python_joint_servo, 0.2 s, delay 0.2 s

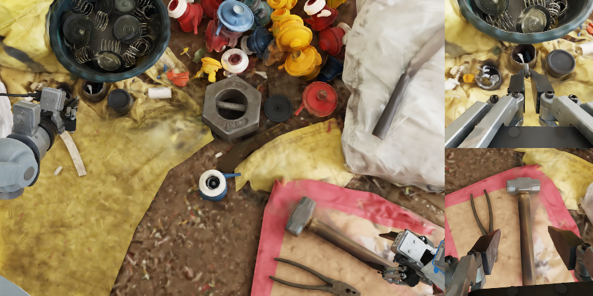R joints -25 10 -62 107 30 -6 -20, 260 -238 185, 16 50 -85, 95 -30 0, 59. L joints 14 -21 85 -82 -95 -21 -12, 436 466 127, 69 0 -72, 0 -100 0, 8. Camera 115 43 1222, 26 6 -96, 23 -97 0
right.servo_j([-0.444, 0.181, -1.080, 1.875, 0.532, -0.111, -0.351])
right.gripper.move(0.059)
left.servo_j([0.249, -0.363, 1.483, -1.423, -1.650, -0.372, -0.206])
left.gripper.move(0.008)

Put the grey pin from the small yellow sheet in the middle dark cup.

right.gripper.move(0.060)
left.servo_j([0.254, -0.402, 1.482, -1.373, -1.669, -0.374, -0.189])
left.gripper.move(0.000)
